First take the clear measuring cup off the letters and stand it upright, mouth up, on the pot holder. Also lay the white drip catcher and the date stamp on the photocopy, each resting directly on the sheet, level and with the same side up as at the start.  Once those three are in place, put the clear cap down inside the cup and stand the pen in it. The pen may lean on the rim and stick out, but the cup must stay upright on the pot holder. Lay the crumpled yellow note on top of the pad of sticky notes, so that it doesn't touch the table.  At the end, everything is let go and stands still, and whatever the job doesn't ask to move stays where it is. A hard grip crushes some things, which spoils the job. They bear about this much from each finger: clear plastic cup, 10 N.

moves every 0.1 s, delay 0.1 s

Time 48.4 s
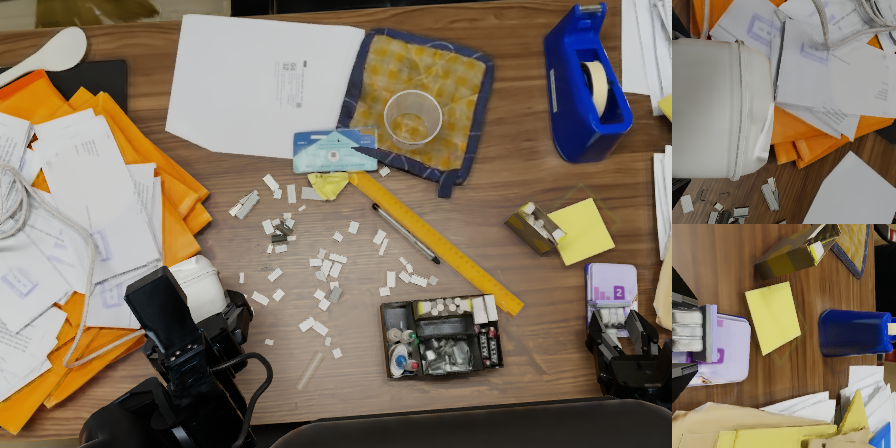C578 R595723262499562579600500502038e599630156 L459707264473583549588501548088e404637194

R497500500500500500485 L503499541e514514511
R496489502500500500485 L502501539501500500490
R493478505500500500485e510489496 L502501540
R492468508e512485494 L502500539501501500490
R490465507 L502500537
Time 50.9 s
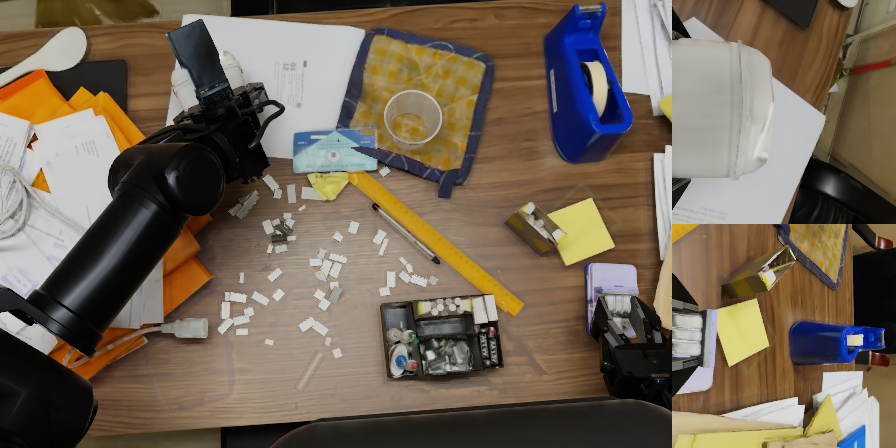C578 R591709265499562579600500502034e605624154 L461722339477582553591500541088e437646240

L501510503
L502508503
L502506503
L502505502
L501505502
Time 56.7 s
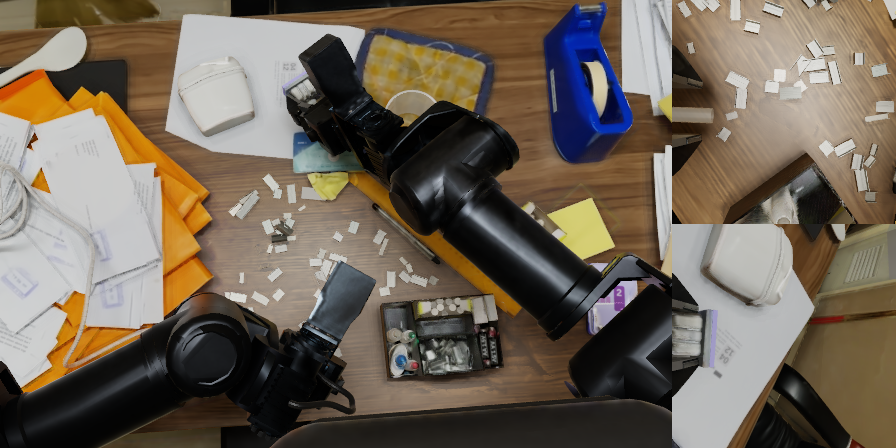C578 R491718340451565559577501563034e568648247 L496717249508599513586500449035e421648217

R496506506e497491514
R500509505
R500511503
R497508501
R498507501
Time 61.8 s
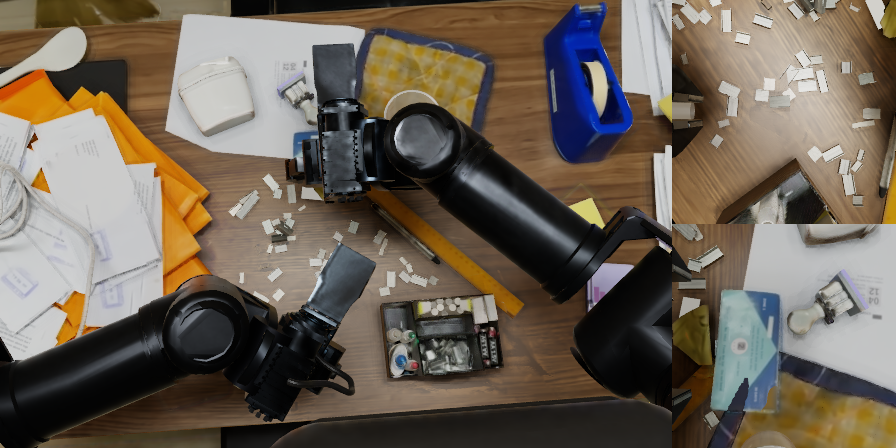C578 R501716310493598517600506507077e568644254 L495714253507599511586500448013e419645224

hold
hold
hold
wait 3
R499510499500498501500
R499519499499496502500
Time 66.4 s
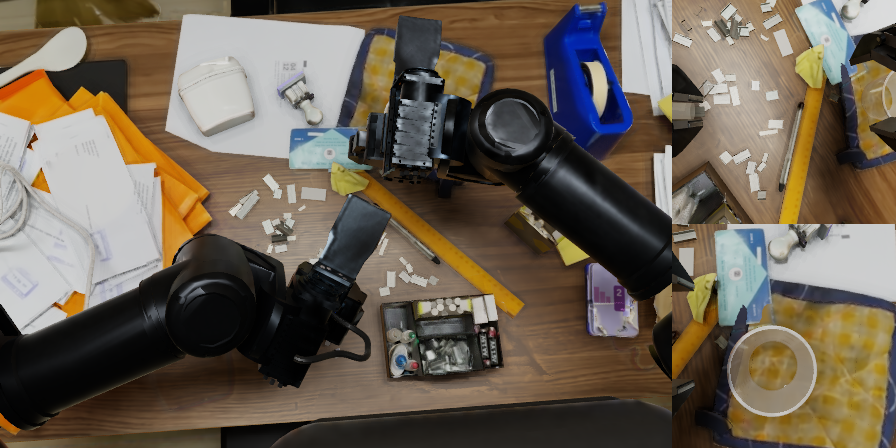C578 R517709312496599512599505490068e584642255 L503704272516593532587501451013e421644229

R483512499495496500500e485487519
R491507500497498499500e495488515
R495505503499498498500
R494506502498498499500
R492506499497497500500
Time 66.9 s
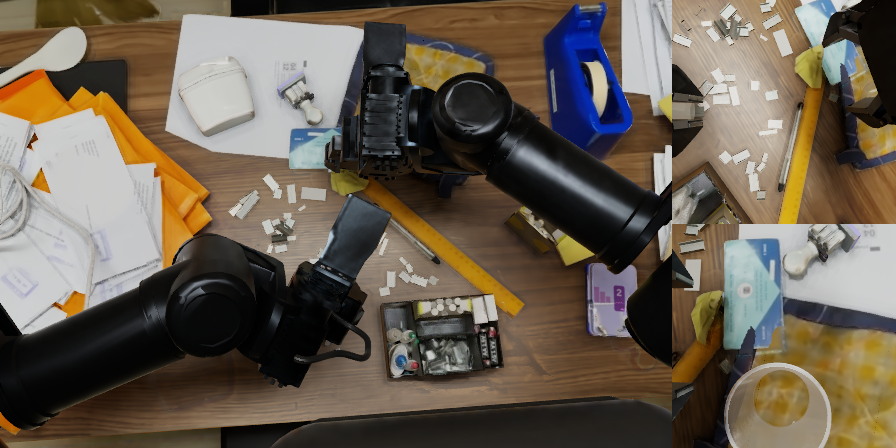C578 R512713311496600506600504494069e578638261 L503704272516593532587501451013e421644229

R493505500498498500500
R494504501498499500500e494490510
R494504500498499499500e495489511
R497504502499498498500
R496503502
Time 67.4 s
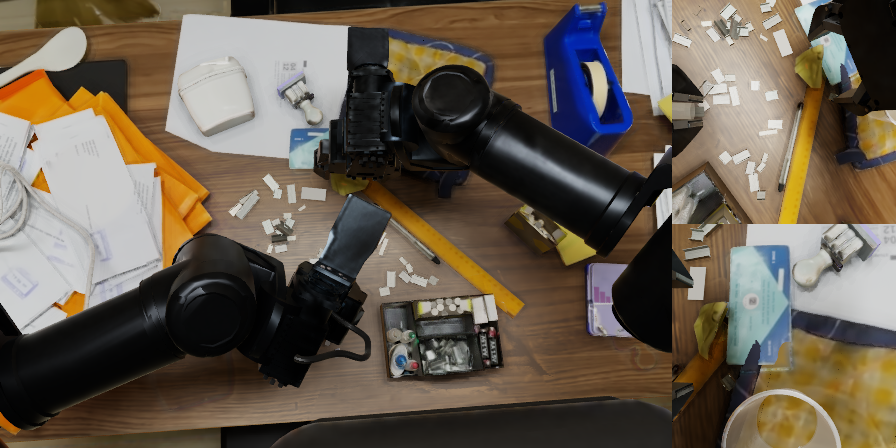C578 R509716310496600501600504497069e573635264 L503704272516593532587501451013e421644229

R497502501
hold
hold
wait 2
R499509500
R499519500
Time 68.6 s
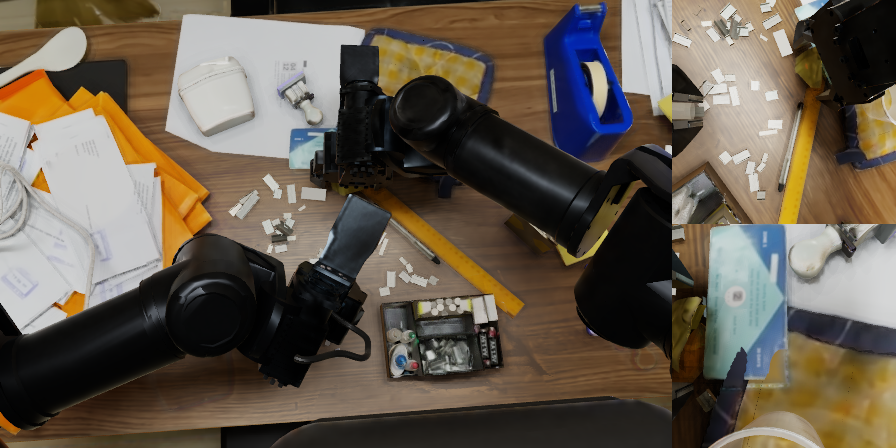C578 R507728310497600500600503497069e565634265 L503704272516593532587501451013e421644229

R500502500500500500473
R500500500500500500480
R501500500500500500493
R501500500500500500493
R500500500500500500493
R502490500
R505479500
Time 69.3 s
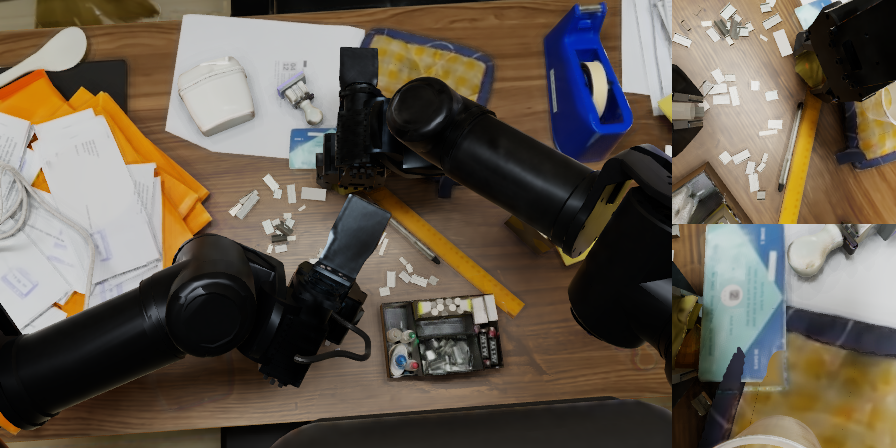C578 R508728310497600500600503497050e564634265 L503704272516593532587501451013e421644229

R507467501
R509462501
R505476502
R502492501e509496503
Re504496503
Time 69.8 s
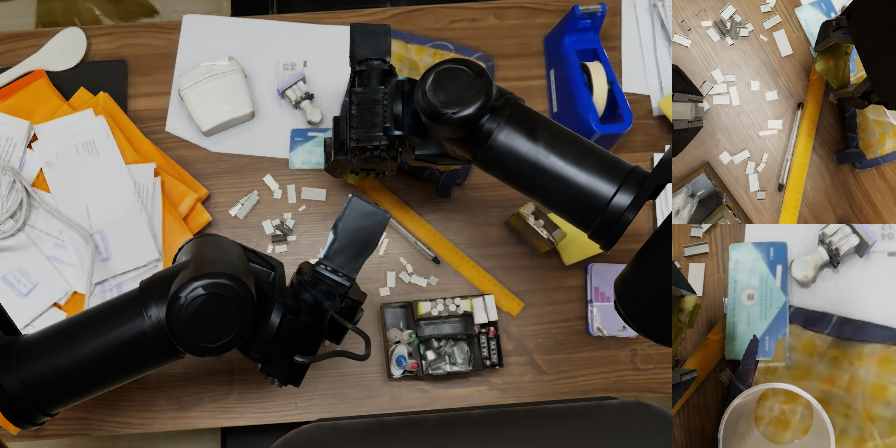C578 R510715311496600500600504497050e574634265 L503704272516593532587501451013e421644229

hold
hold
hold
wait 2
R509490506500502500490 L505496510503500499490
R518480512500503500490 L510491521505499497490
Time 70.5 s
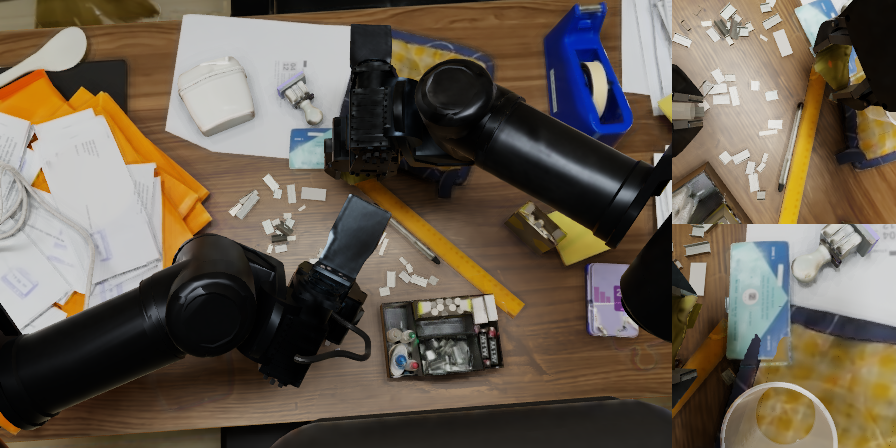C578 R511714310497600499600503496050e576633266 L504704273516593533587502451013e421644229

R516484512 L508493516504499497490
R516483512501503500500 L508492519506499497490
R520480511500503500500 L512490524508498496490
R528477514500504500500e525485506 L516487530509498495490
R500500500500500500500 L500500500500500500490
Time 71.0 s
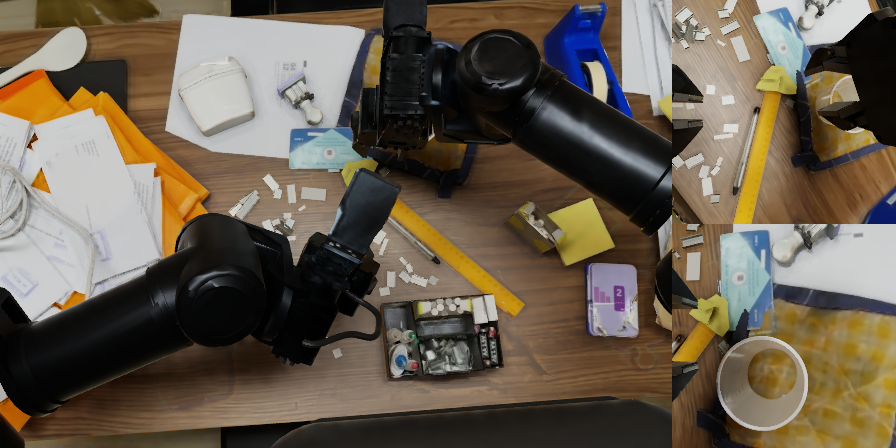C578 R519705316496600499600504491040e582631267 L509700284521588543588502453013e423644231

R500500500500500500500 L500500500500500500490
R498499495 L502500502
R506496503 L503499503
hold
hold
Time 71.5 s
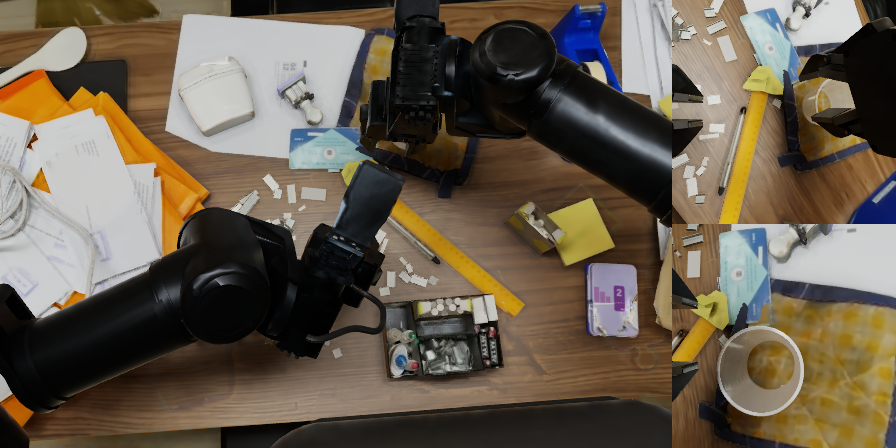C578 R520704316495600499599504490040e585629268 L509699285521587545589502454013e424644232

hold
R496503498503493498526 L496502492
R491506495505487496526 L492504485
R487509492506484495518 L489508477
R487509493506484495500 L489509474
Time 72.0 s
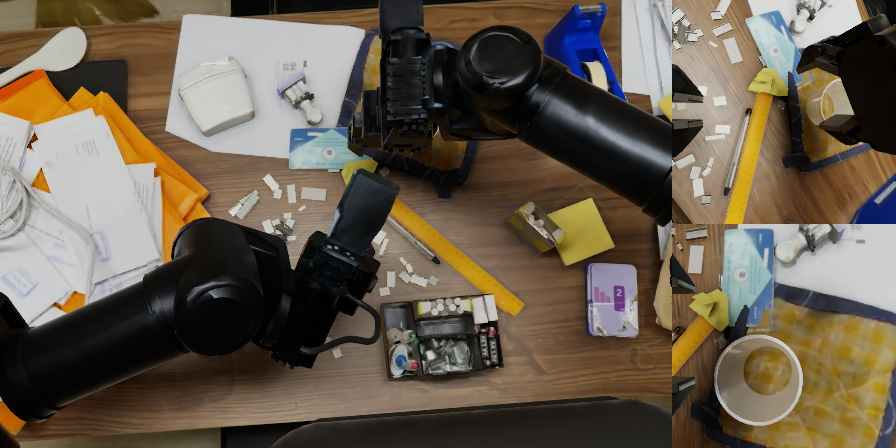C578 R519706315499600504600501502063e583629269 L508700282521586546589502454013e422644230

R492506495503490497500 L493506482
R492506496503490497500e494493506 L494505485
R493510497505487496500e493493506 L493504486
R495507498504490497500 L494504487
R496506497503491497500 L497503490
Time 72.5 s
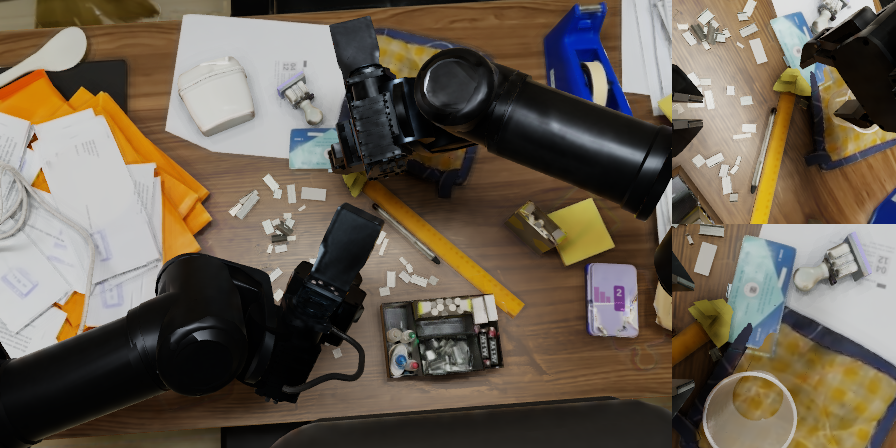C578 R514710313503599512597494523065e579627270 L504702275521587545589502454013e417644224

R497508498504490497500 L498502493
R495509497504490497500 L498502493
R497505498502494498500 L498502495
R497504498501495498500 L499501497
R498505500502494498500 L499501498
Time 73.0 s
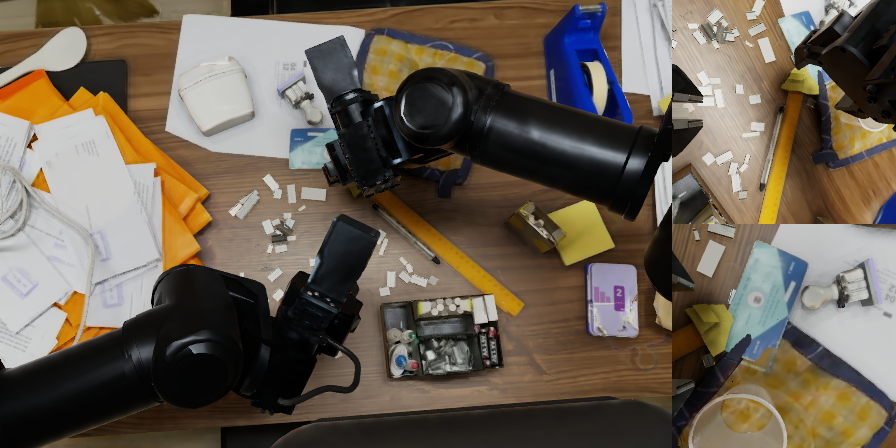C578 R512713312505598518593489536065e576627271 L503703273521587545589502454013e416643222

R498507499503493498500
R498507498503494498500
R498506498502494498500
R498504498501496499500
hold
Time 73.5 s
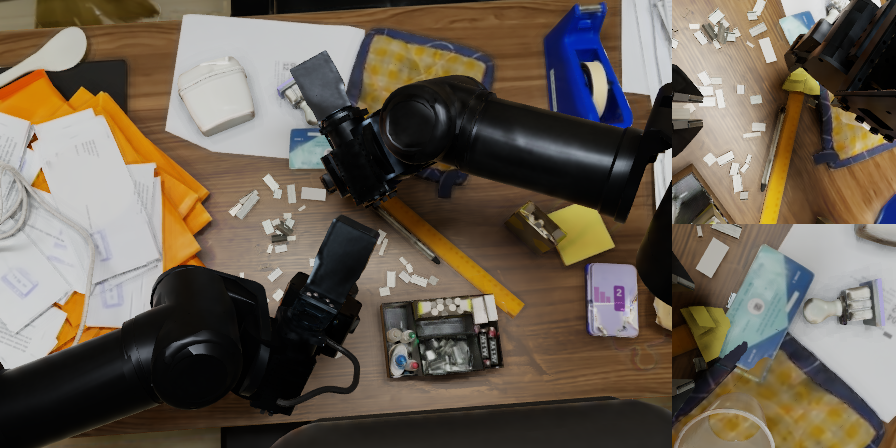C578 R511716311506597522588485544065e574627271 L503703272521587545589502454013e416643222

hold
hold
R501510502
R502519504
R503524504
R502526503
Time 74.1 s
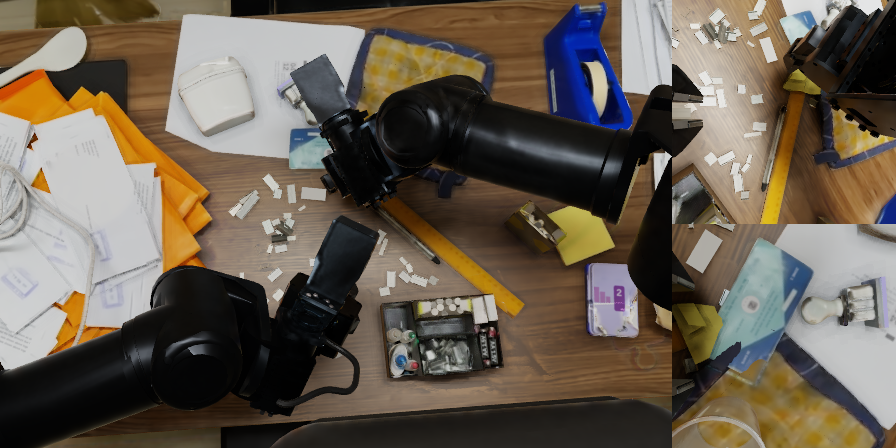C578 R512721313505597523588485545065e572627271 L503703272521587545589502454013e416643222

R502521502
R501515501
R501508501499500499478
R500503500499500499478
R500501500500500500485
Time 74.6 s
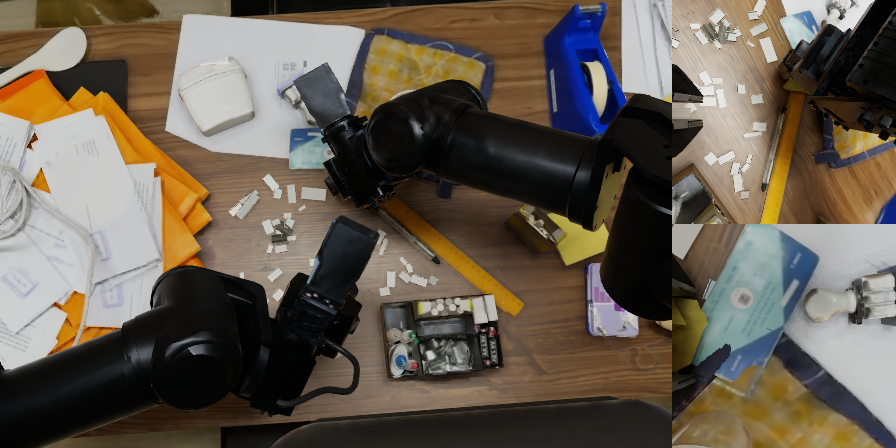C578 R512728314506597522588484545055e567628270 L503703272521587545589502454013e416643222

R500500500500500500494
R501500499500500500494
R501501499500500500494
R502490498500500500504
R504479496
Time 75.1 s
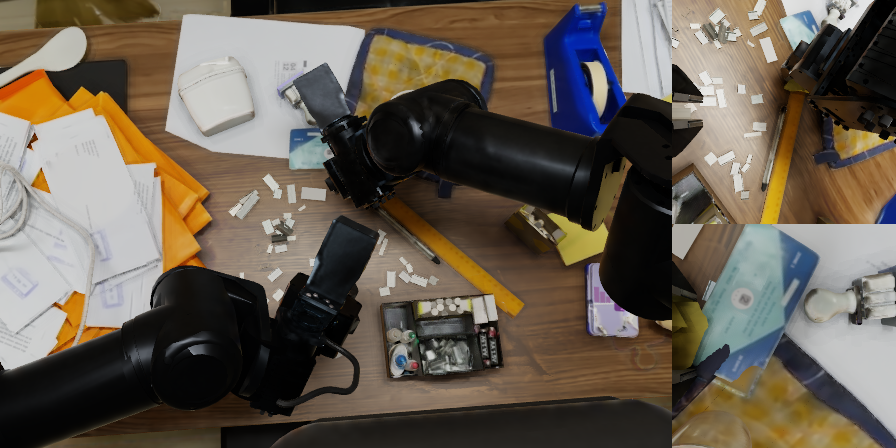C578 R512728313506597522588484545050e567628270 L503703272521587545589502454013e416643222

R506467495
R507460495
R504473498
R501490501e507502498
Re501504497
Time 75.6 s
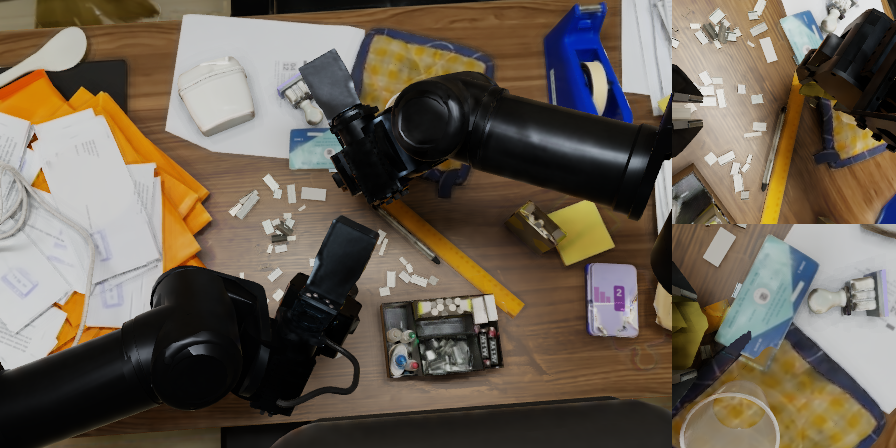C578 R515714312506597522588484545050e577626271 L503703272521587545589502454013e416643222

hold
hold
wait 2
R510491502500498500500
R519482504500496500500
R526476507501495500500 L506497511502500499490
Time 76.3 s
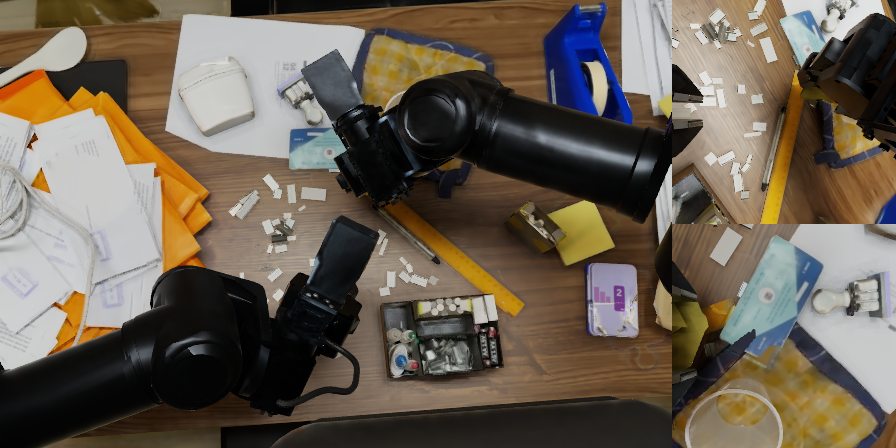C578 R517713311506597522587485547050e580626271 L503703272521587545589502454013e416643222

R527475507501495500500 L511494521504499498490
R528477505500495500500 L514491531507499497490
R529478505500494500500 L515490533508498496490
R530480503501494501500 L515489534509498496490
R531481502501494501500 L515489533509499495490
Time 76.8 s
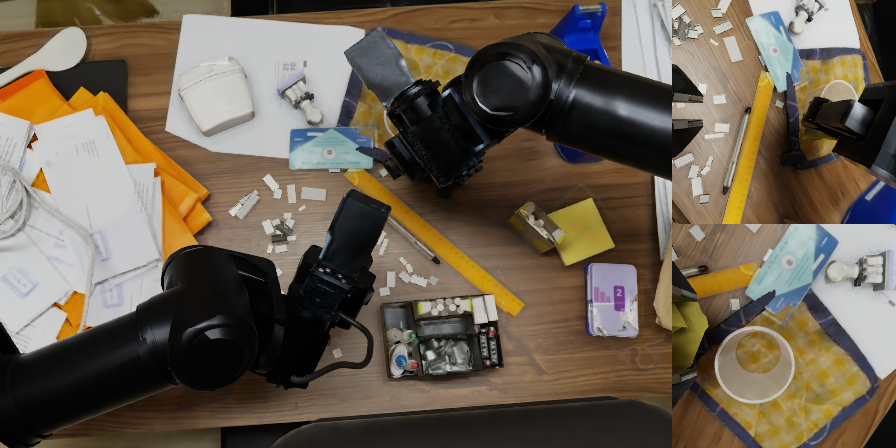C578 R530702313503597522582484556050e593620272 L509700283524581553589502455013e420645226

R533483499501494500500 L515490532508499496490
R533484499501495500500e527492490 L514491531508498496490e514506505
R533487497500495500500e527493488 L516490532508498496490e515506505
R533490495500495500500 L514491532508498496490
R534492493500494500500 L515491532508498496490
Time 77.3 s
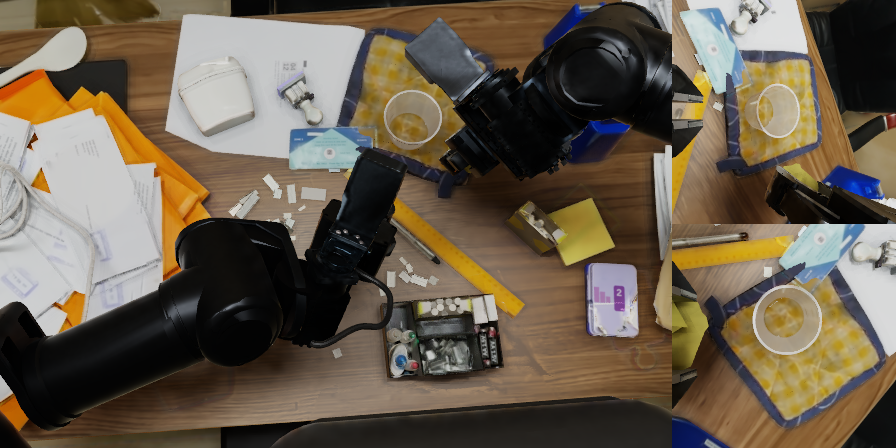C578 R548695312501597523575484565050e609614267 L516695300529570565591502458013e426647230

R534492492500494500500 L514490532508498496490
R535493492500494500500 L516491531508499496490
R534495491501494500500 L515492532508499496490
R535496490501495500500 L515494532508499496490
R534498488500495500500 L515495532508498496490
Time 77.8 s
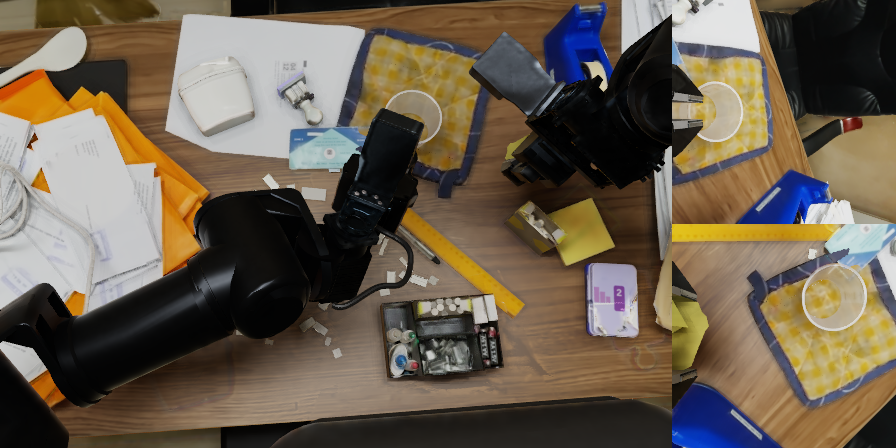C578 R563692309498597523568484572050e621609260 L522692314532559574592501460013e432648234

R534501486499494499500 L515498531508498496490e522505504
R533504484499494499500 L515501531508499496490
R531508483500494500500 L512512527507498496490
R530510482500495500500 L510521523507498497490
R526517478499495500500 L507529513505499498490
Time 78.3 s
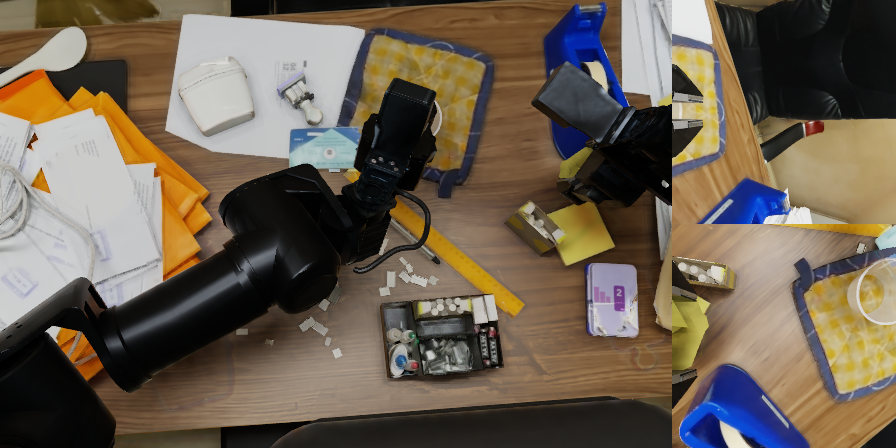C578 R579694304495597524560484579050e632603250 L529693330533545583593500463013e442650236

R522522479499494500500 L503535505503499499490
R517528480499494500500 L501531500
R514531482499494499500 L501525499
R511534485498499500500 L501516500
R509535488498504500500 L500513500
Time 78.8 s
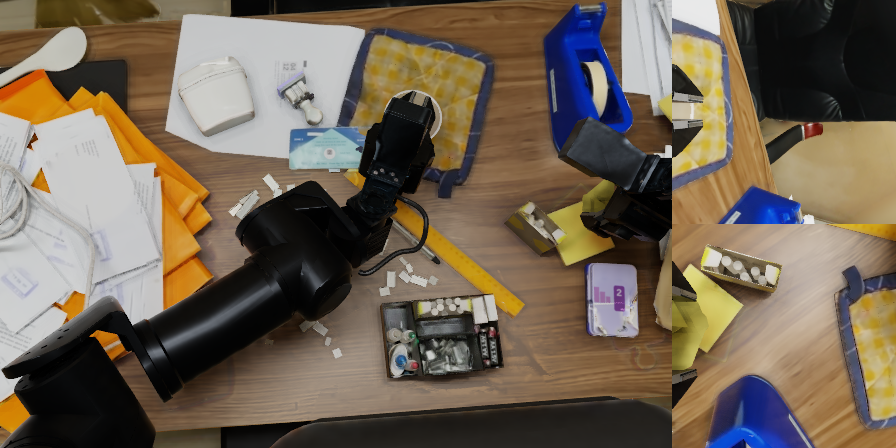C578 R588705297493597524552483584050e637603242 L530706332533541585593500464013e450652235

R506533493499505500500 L500508500
R502529494499504500500 L501505500
R502524496499504500500 L501503500
R501514497 L501501500e499497506
R500512498 L501501500e498496507
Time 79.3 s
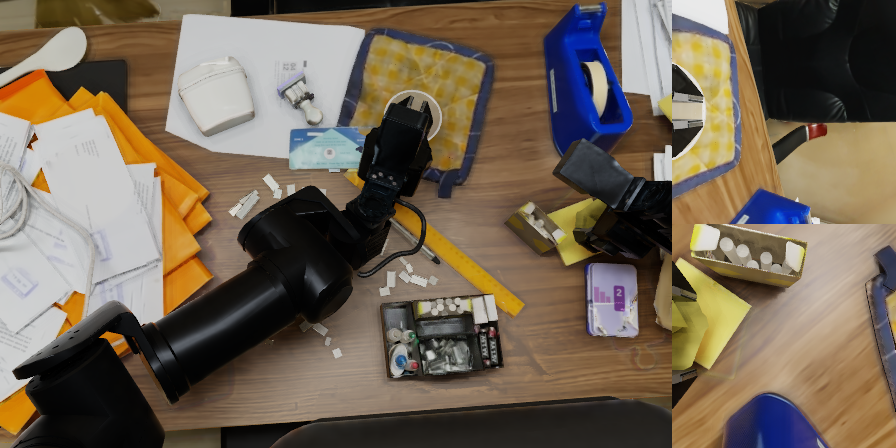C578 R590719295495597523557484580050e635608242 L530709332533541585593500464013e451652235

R500511500 L500499502
R500512499 L499499502
R500510499e497509498 L499499502
R499509499e497509498 L499499502
R499508498499501500500 L499499502
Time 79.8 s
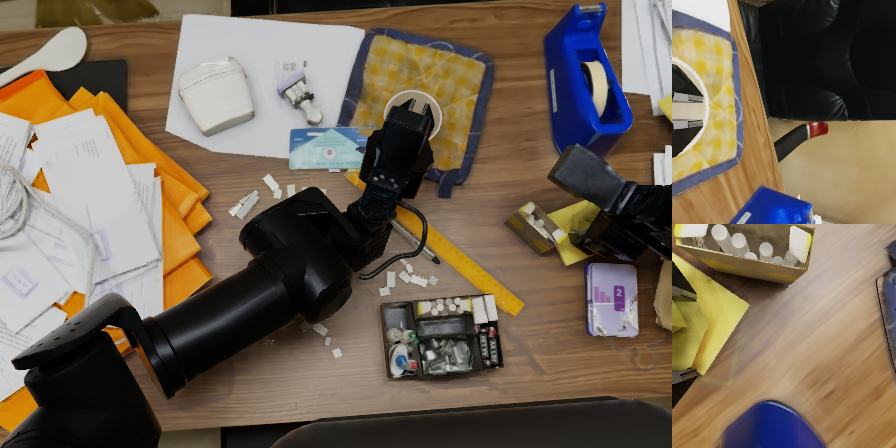C578 R590723295495597523558484580050e633611243 L530710332533541585593500463013e451651236

R500508498
R500507500
R500505500
R500503499 Le498497505
Le498497505
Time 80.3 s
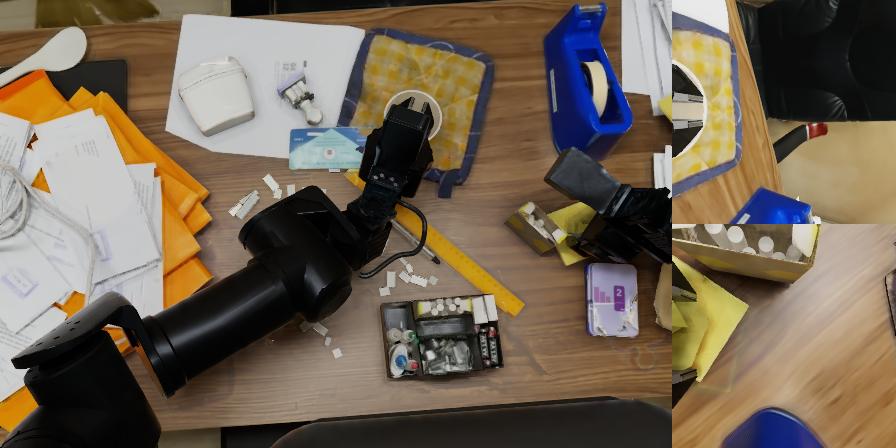C578 R590726295495597523558484580050e632613243 L530709332533541585593500464013e451651236

hold
hold
hold
hold
hold
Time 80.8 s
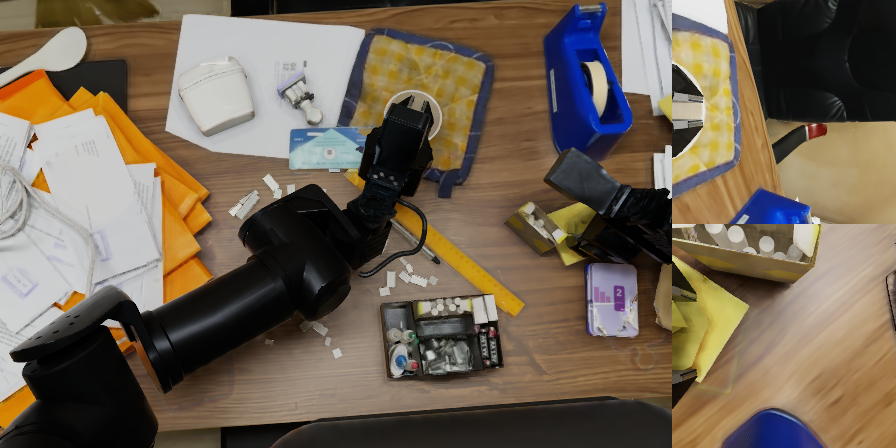C578 R590727295495597523558484580050e632613243 L530709332533541585593500463013e451650237

hold
hold
hold
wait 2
R500500500500501500518 L500500500500500500515
R500500500500501500518 L500500500500500500515
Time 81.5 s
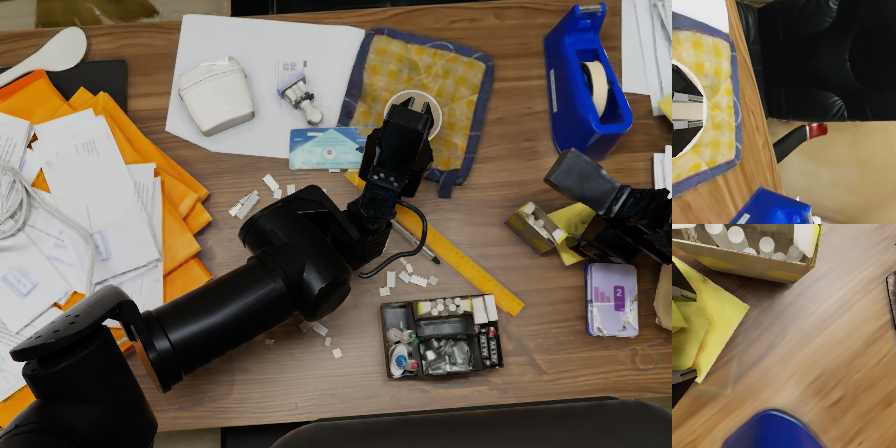C578 R590727295495597522558485580052e632614243 L530709332533541585593500463014e450650238

R500500500500500500514 L500500500500500500512
hold
hold
hold
hold
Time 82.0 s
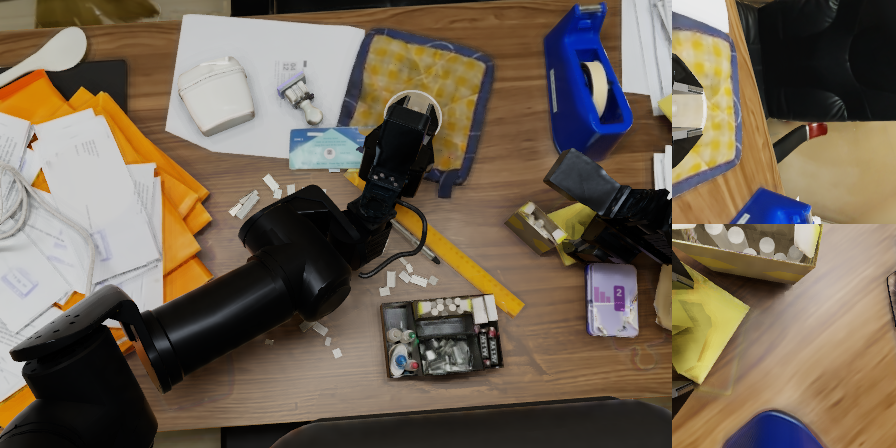C578 R590727295495597522558485580068e633613243 L530709332533541585593500463026e449650237

R500484498 L497488492
R501468495 L493476485
R498452497500501500500 L491467477
R494446497499502500500 L489466472
R483454502499501501460 L488474474500501499534
R476466504499501501460 L488482477500501499534
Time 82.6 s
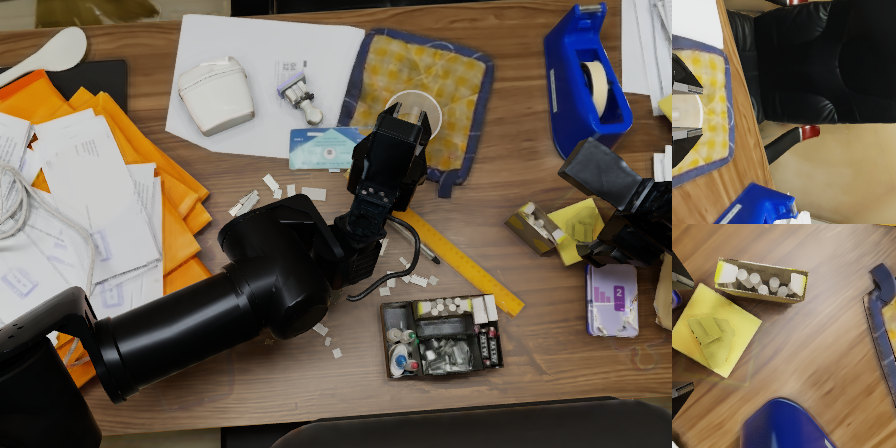C578 R589709291496598519560487579063e636606241 L525697324533541585593501464031e437649234

R479479504500501500461 L490491483500501500524
R474488505500501500481 L488493480500501500507
R468493504498501500492 L482493476
R461498505498500501500e480522520 L478495473
R462503506498501501500e477524519 L478497473e476497477
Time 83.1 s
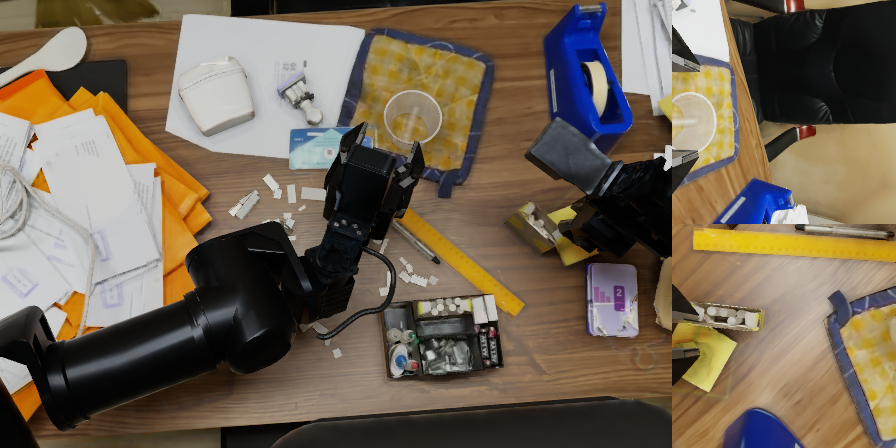C578 R576701291497599516562489578019e632608247 L518691314533540585593500464059e426647229

R461509502497502501500 L478500473e477496476
R462511501497501501500 L477502473
R463512502497501501500 L476501475
R464513502497501501500 L477501474
R464514502497501500500 L477501474
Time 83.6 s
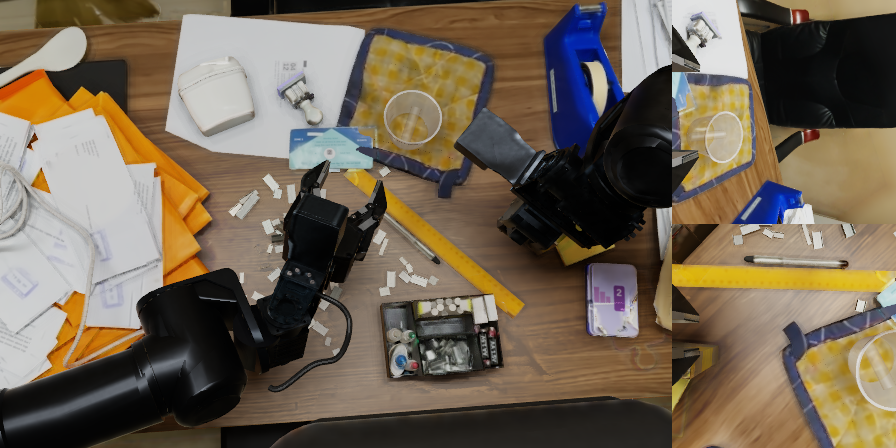C578 R556706292496599512565494576019e617619257 L506690300533540585593500463059e413642218

R464514501497502500500 L477502473
R463513501497502501500 L476502473
R464513501497501501500e470509515 L476502473
R478508500e482502511 L486502483
R482506502499500499500 L489502485e491494486
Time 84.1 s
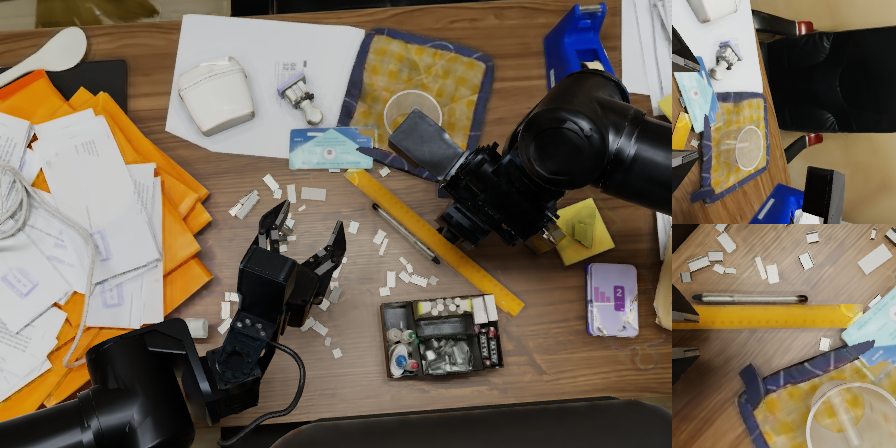C578 R541712292495600507566498575019e605625262 L495691289533540585593501463059e404636210

R481507503499501499500 L488499484e491492485
R476508501 L485501483
R486505501 L492501490
R490504500499501500500 L494501492
R491504501 L494500491
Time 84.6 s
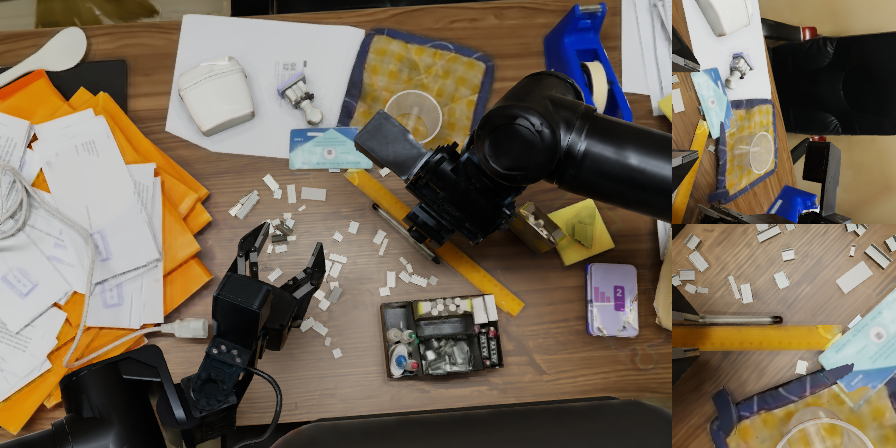C578 R533714292496600506567498574019e597627265 L490691284533540585593500464059e400633205

R489504500 L494501490
R491503500 L496500491
R492503500499501500500 L496500493
R493503500 L496500494
R494503500 L497500494
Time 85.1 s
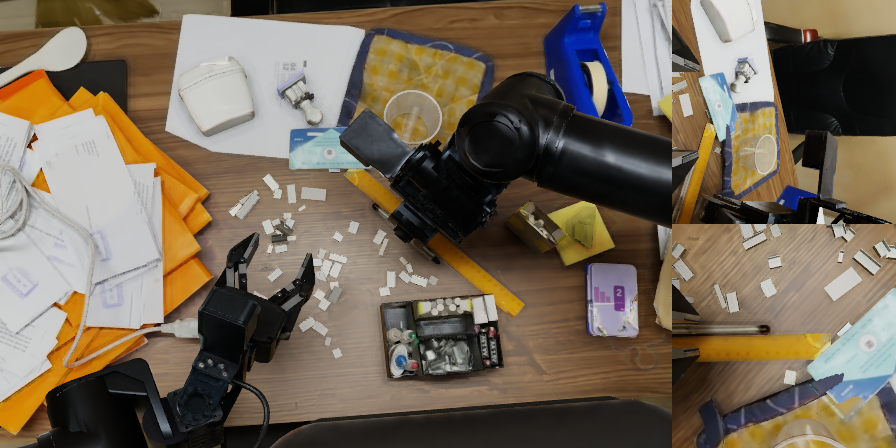C578 R528716293496600504568499573019e592628266 L487691280533540585593500464059e398630204

R494503500e495497504 L498500493
R495503500e495497504 L498500494
R498501501 L499501496
hold
hold
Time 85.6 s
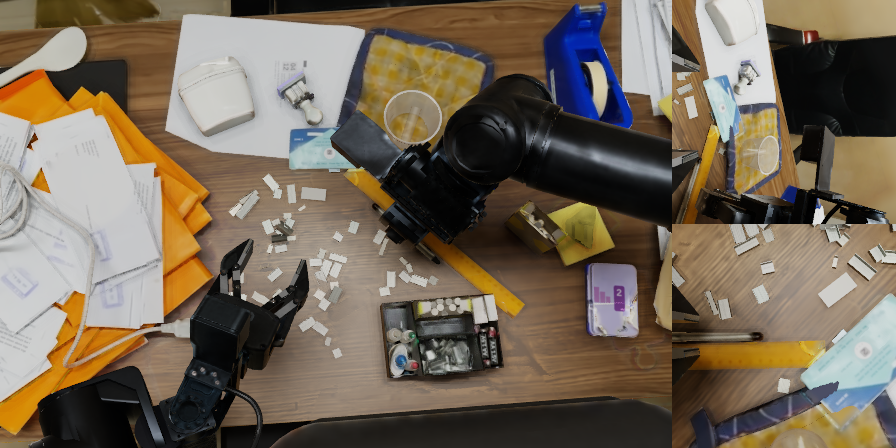C578 R526717292496600504568500573019e590628267 L486691279533540585593500464059e397629203

hold
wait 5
R499509501
R499518501
R499523499499499500500
R499524497
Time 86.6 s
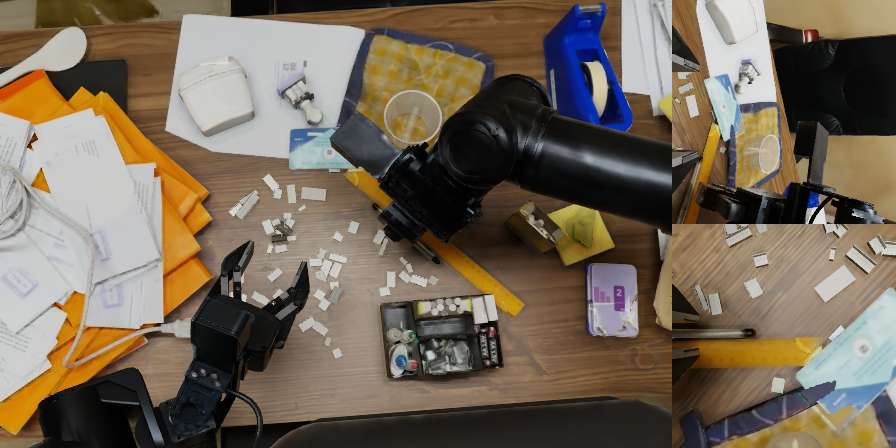C578 R526721294496600505568499573019e589629267 L486691278534540585593500463059e397629203

R499519498
R499515498
R499508498499500500480
R500503498499500500480
R500501498500500500490
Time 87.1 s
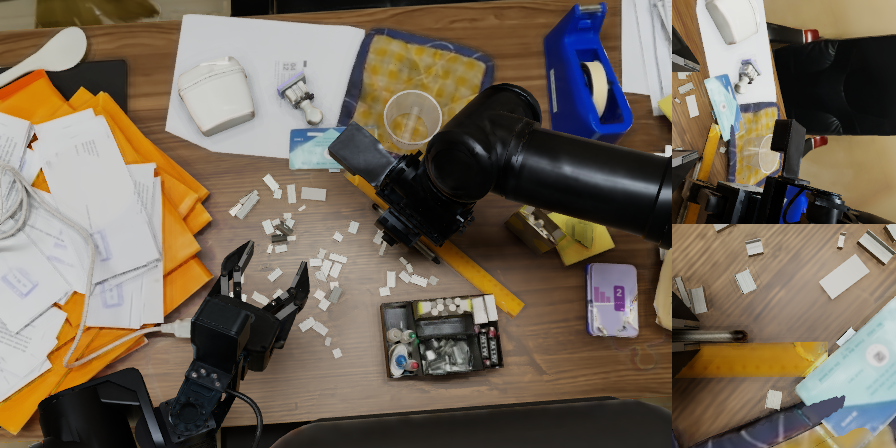C578 R525728293496600504568500574008e585630267 L486691278534540585593500463059e397629203

R500501499500500500494
R500500499500500500494
R501500499499500500494
R501490499
R501479499
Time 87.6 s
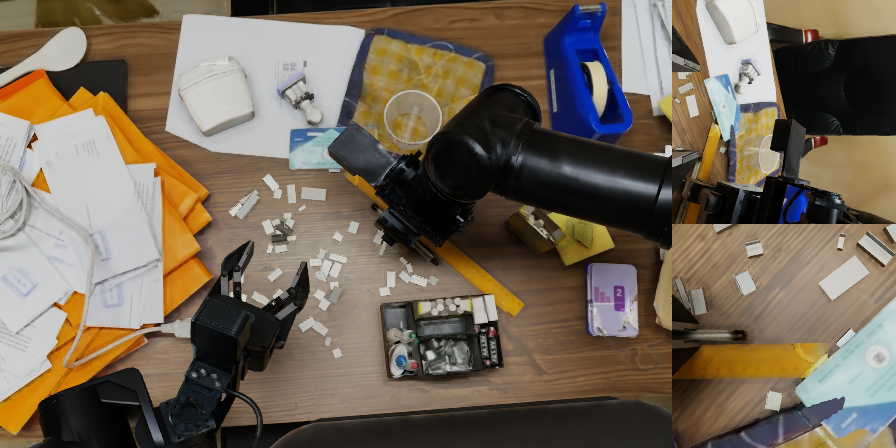C578 R525728293496600503568501574006e586630267 L486691278534540585593500463059e397629203

R499466502
R499459504
R499473505
R500490504
hold
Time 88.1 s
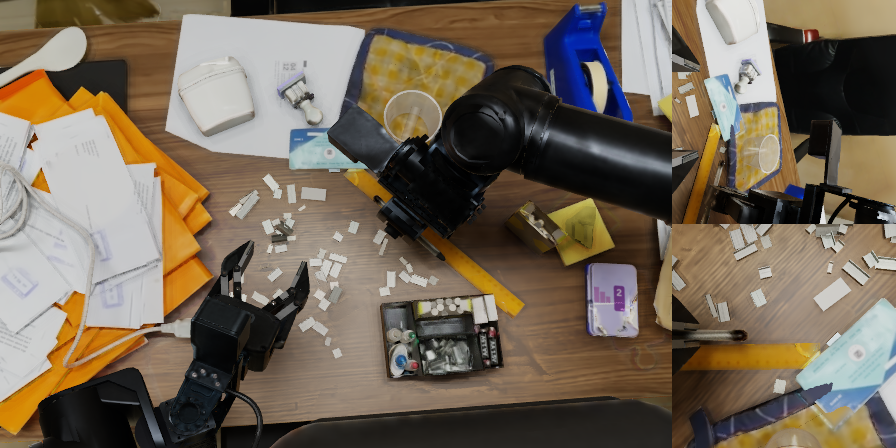C578 R525715293496600503568501574006e590627268 L486691278534540585593500463059e397629203

hold
hold
R501493509505502503494
R502487517510505505494
R505483522514507507494
R505484520516507508494
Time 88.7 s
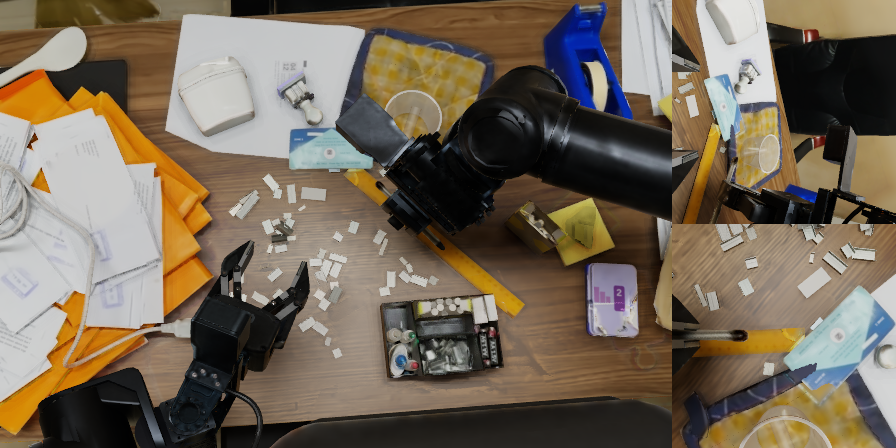C578 R525711298491599513571497570006e595627266 L486691278534540585593500463059e397629203

R506484519516507509494
R505485518515507509494
R505484518515508509494
R504484517515508509494
R505485517515507509494
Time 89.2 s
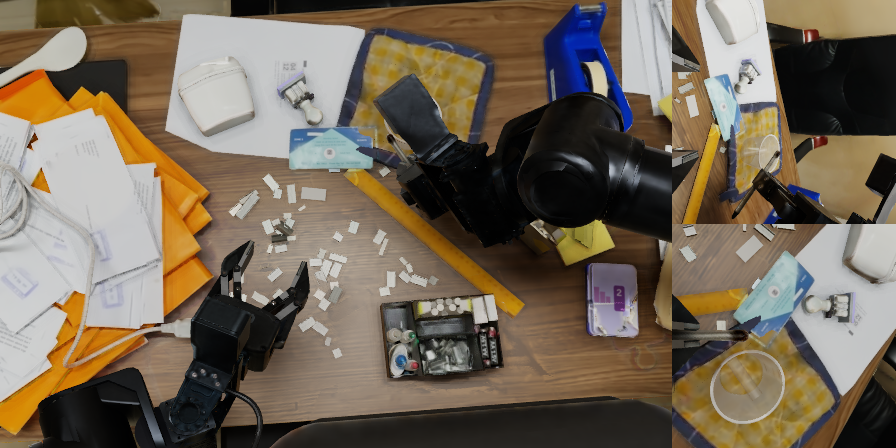C578 R527703309479588542581491558006e609627258 L486691278534540585593500463059e397629203

R505485518515507508494
R505486518515508508494e511509479
R504486518515508509494e508510479
R504488517514508509494
R505489518514507509494
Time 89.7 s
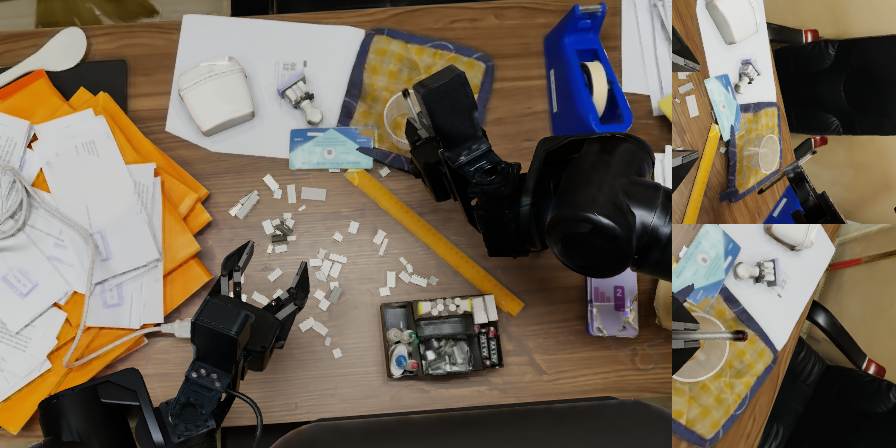C578 R528694321474568568589491544006e615631249 L486691278534540585593500463059e397629203

R505492520515507509494
R507496521515508508494
R505509517514508508494
R503518514514507509494
R502529506511506506494
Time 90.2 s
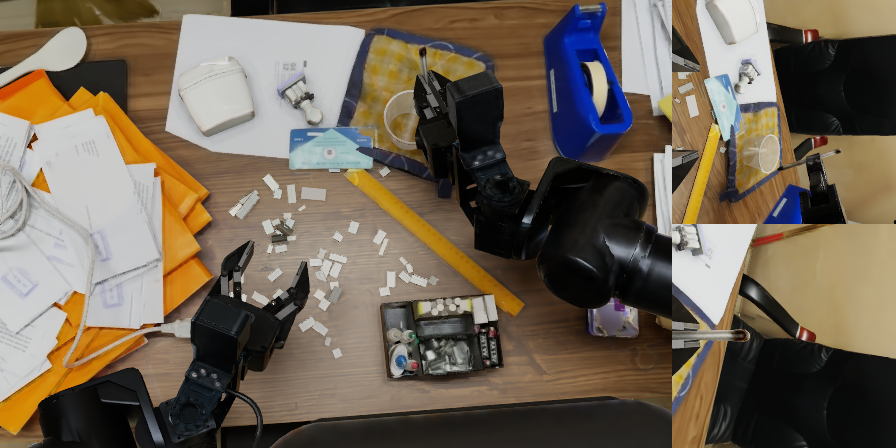C578 R530690332474541588595496530006e613637243 L486691278534540585593500463059e397629203

R501531500507505504494
R499525498504503503494
R499519498e486513491
R499516499e490509493
R500513499
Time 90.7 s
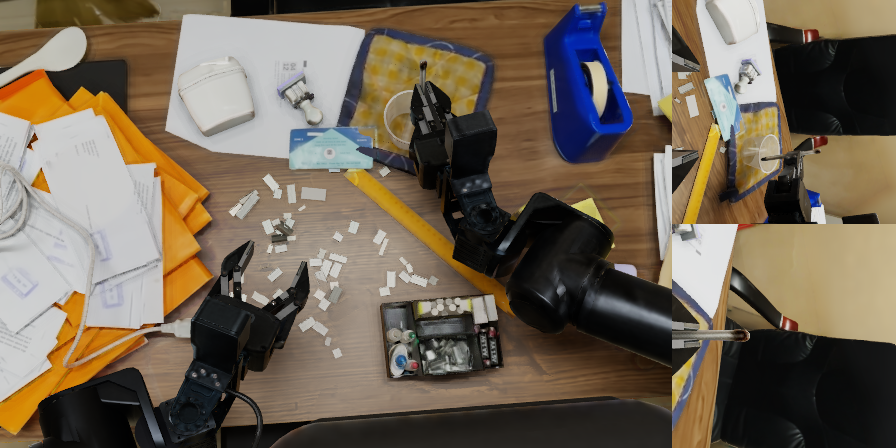C578 R531702333477530593597500524006e604645238 L486691278534540585593500463059e397629203

R500510500
R500507500
R500507500
R500508500
R499508500
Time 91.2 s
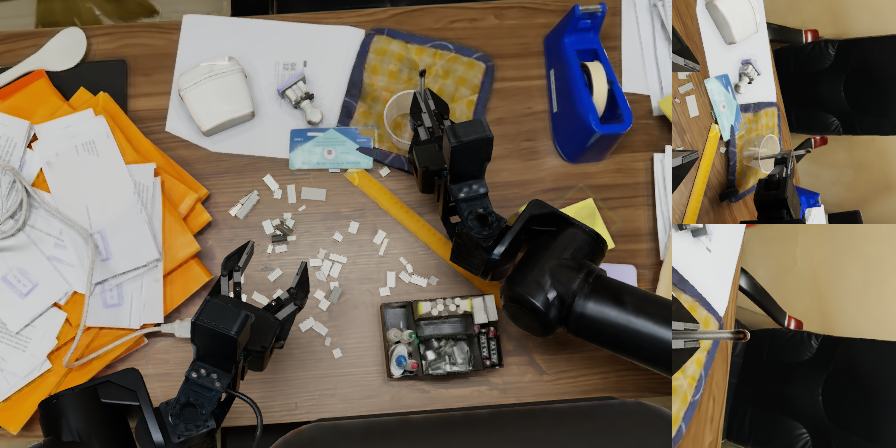C578 R531706333478530593597500524006e602647237 L486691278534540585593500463059e397629203

R499505500
R499502500
hold
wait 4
R500500500500500500518
R500500500500500500518
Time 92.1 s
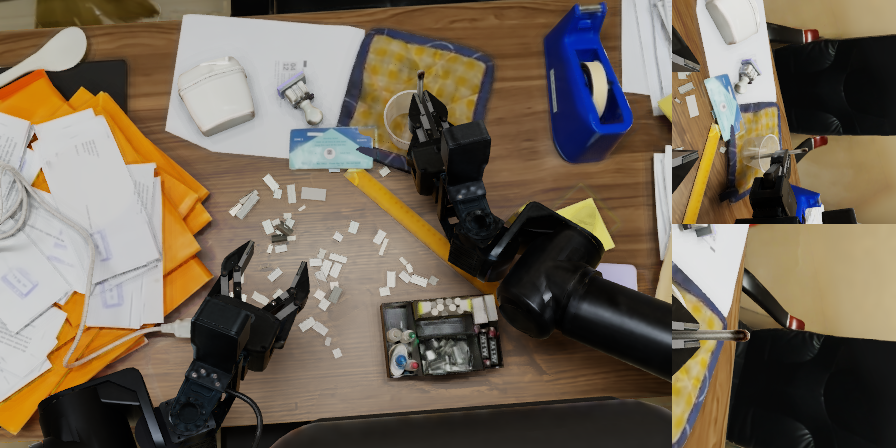C578 R531707333478530593597500524008e601648236 L486691278534540585593500463059e397629203

R500500500500500500514
hold
hold
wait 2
R502490491
R504481482
